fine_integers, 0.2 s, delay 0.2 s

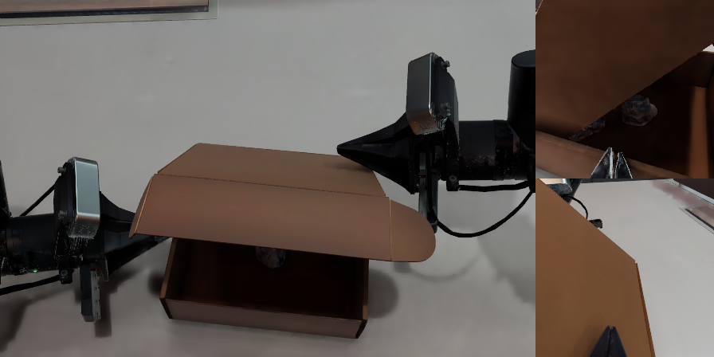R 398 -78 128, 21 95 -23, 98 -22 -1, 0. L 350 118 67, 15 -98 -16, -99 -16 0, 0. Camera 76 24 600, 53 -3 -85, -5 -100 0
39806,-7793,12825,-15630,-12340,-12224,0,35026,11832,6693,14485,-12385,12356,0

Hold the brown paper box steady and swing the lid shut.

36248,-6939,8246,-17610,-13938,-10358,0,35015,11826,6129,14761,-12359,12222,0
